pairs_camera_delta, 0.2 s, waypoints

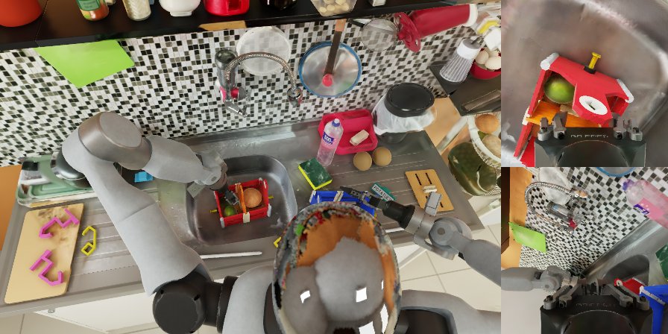R 275 63 937, -83 -39 39, 37 13 92, 16. L -72 116 1204, 21 39 90, -61 -66 43, 64. Camera 1127, 0 -55 -84

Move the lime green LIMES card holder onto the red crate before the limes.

R: position x=+0 y=+6 z=+1 rotation rx=+1.5 ry=+0.5 rz=-4.3 grip=+1 | L: position x=-2 y=-3 z=-9 rotation rx=-0.4 ry=-0.3 rz=+0.2 grip=-1
